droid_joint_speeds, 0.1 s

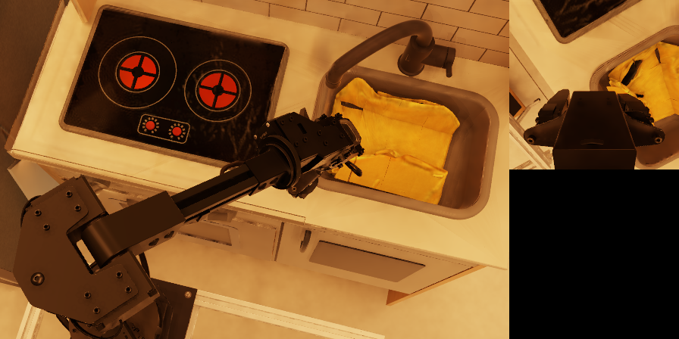R joints -43 3 27 7 53 -107, 223 -189 69, 14 1 -99, 86 -49 11, 56. Camera -10 -163 796, 28 6 -96, 21 -98 0

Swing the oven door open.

[0.12, -0.16, 0.21, -0.02, -0.02, 0.16, 0.00]
